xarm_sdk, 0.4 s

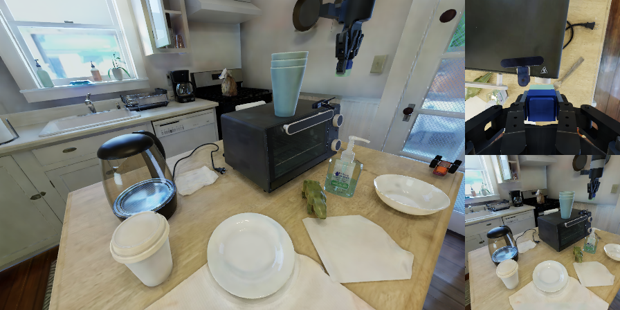R 616 -212 319, 1 0 -100, 3 -100 0, 30. Camera 379 412 351, 70 -54 -47, -63 -77 -7
arm.set_servo_cartesian([616.0, -212.4, 319.1, 179.9, -0.4, 1.7])
arm.set_gripper_position(304)

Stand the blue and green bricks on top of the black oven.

arm.set_servo_cartesian([732.4, -199.1, 259.9, 180.2, -0.1, 19.2])
arm.set_gripper_position(3)
